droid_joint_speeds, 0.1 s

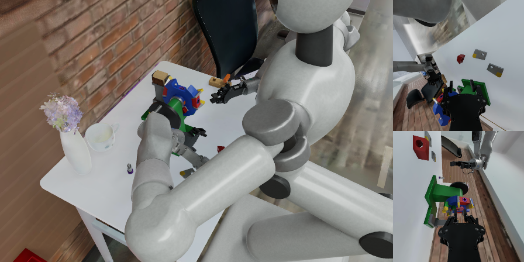R joints 43 67 -109 -90 -51 2 -68, 320 -164 128, 49 87 11, -22 0 98, 20. L joints -64 58 91 -110 49 -48 -14, 279 50 120, -14 -69 -71, 29 66 -70, 55. Camera -76 710 983, 32 -60 -73, -88 -47 0

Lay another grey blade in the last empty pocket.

[0.00, 0.00, 0.00, 0.00, 0.00, 0.00, 0.00, 0.71, 0.05, -0.07, -0.06, -0.02, 0.91, -0.19, 0.61, 0.20]
